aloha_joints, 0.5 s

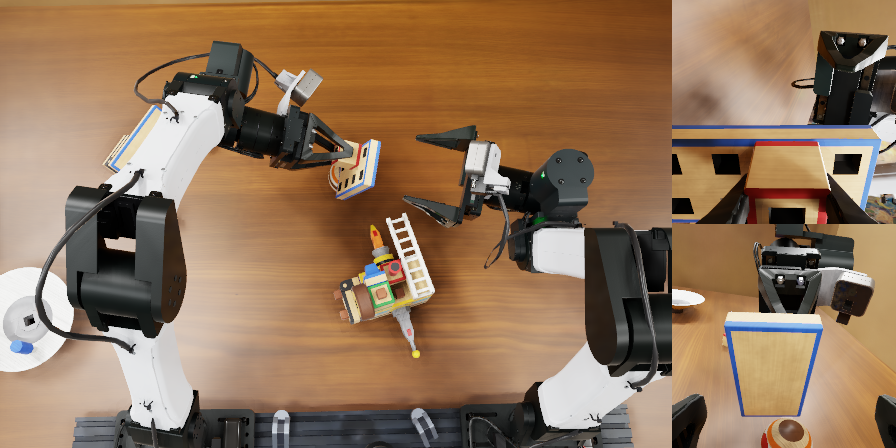R joints -1 107 35 75 -76 -10, 344 -88 180, 25 97 1, 95 -24 20, 84. L joints -9 120 91 -53 71 2, 374 20 172, -13 -94 -32, -20 -29 94, 31. Camera 33 30 903, 31 0 -95, -2 -100 0
[-0.156, 2.093, 1.583, -0.933, 1.234, 0.027, 0.32, -0.021, 1.868, 0.614, 1.303, -1.328, -0.170, 0.88]

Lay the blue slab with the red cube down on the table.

[-0.159, 2.044, 1.551, -0.927, 1.296, 0.007, 0.21, 0.052, 1.915, 0.627, 1.319, -1.315, -0.166, 0.89]
